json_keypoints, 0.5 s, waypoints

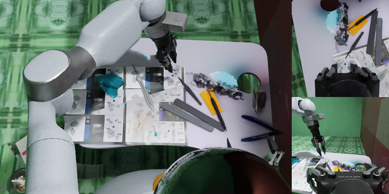R 296 -202 174, 95 15 -28, 15 -99 -2, 102. L 570 -27 55, -13 -28 -95, -94 35 3, 37. Camera -16 67 1170, 39 -1 -92, -1 -100 0
{"right": {"points": [182.5, -220.1, 207.9, 287.2, -142.1, 175.1, 305.4, -262.6, 173.0]}, "left": {"points": [586.1, 6.3, 169.3, 543.9, -17.0, 55.9, 597.0, -36.5, 54.2]}}

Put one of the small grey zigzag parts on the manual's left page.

{"left": {"points": [595.2, -12.2, 138.0, 552.7, -31.4, 23.8, 605.9, -51.9, 21.8]}}
